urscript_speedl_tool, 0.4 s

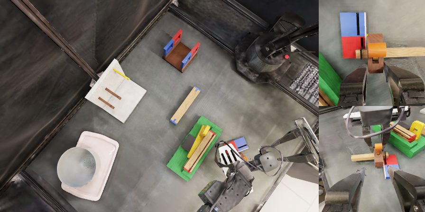R 370 655 -27, -85 39 -35, -37 5 93, 35. L 243 731 -65, 26 96 11, 38 1 -93, 24. Camera 766, 0 98 18, 100 0 0

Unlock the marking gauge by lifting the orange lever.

speedl(in_tool([0.000, -0.002, 0.001, 0.00, 0.00, 0.01]), a=5) # right
rq_move(115) # right
speedl(in_tool([0.054, -0.003, 0.008, 0.01, 0.00, 0.00]), a=5) # left
rq_move(255) # left
